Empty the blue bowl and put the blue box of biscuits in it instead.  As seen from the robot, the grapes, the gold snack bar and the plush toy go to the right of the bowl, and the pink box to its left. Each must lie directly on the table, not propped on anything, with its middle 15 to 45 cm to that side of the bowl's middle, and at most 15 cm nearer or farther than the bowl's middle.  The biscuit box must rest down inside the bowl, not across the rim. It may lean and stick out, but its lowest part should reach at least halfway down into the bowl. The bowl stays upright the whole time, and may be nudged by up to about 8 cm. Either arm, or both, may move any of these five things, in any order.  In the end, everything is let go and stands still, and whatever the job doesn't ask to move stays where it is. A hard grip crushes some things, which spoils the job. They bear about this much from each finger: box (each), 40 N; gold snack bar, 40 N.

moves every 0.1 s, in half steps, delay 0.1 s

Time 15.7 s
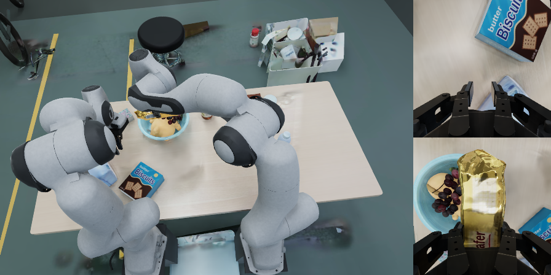C560 R444731416500600500521500402042e530641337 L395763381506594467480469407028e421627314

R555500536498476502490 L519500452493518491500
R555496536500478502490 L516500459495518491500
R551492531500474502490 L516500459495516491500
R551494529500476500490 L516500461495514493500
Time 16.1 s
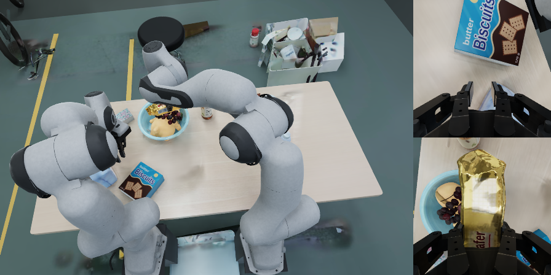C560 R456731423500600500539500408042e534639337 L399763371507592461464466413028e423626310

R553496536500478502490 L513506469497512494500
R555498534500474500490 L511510475498510496500
R551496531500476500490 L508514479498508496500
R553496532500476500490 L506512483498508496500
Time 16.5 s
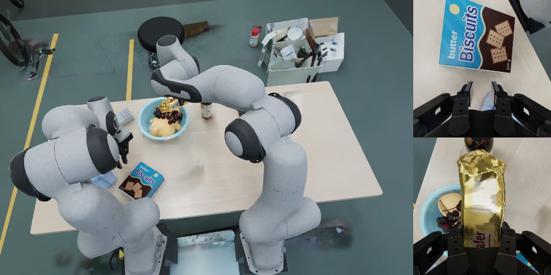C560 R467731431500600500555500417042e538639338 L402765365508590458455466417028e424625309

R555496534500474500490 L505514486498506498500
R555496534500478502490 L505514488498506498500
R555496534500476502490 L503514490
R553496534500474500490 L503510492500504500500
